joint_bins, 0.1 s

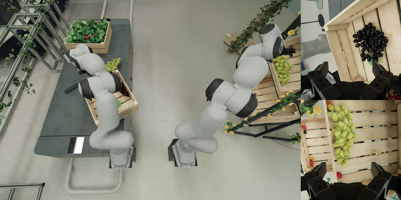R joints -30 13 -16 -89 -42 129 -57, 460 -842 505, -4 -76 -65, -22 -63 74, 85. L joints -3 37 32 -84 -12 68 -113, 453 434 230, -69 -28 -67, 68 6 -73, 85. Camera -183 26 1204, 46 -1 -89, -2 -100 0

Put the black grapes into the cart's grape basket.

done
